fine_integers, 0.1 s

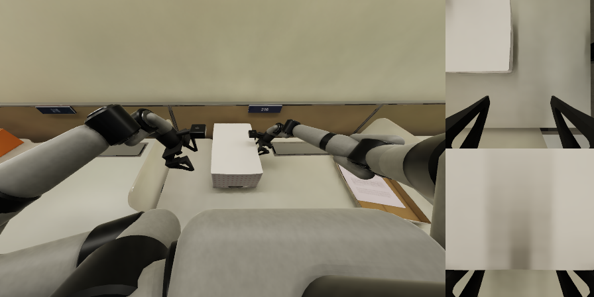R 575 -135 101, 0 45 -89, 100 1 1, 85. L 341 167 303, 0 -46 -89, -100 -1 0, 84. Base. Camera 63 62 642, 69 0 -72, 0 -100 0
57548,-13458,10130,-19477,-19790,-4698,8492,34114,16668,30260,19661,-19524,4756,8437,0,0,0

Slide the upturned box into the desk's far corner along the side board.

57620,-12165,9948,-19526,-19761,-4669,8533,34126,16671,30263,19661,-19524,4756,8437,0,0,0
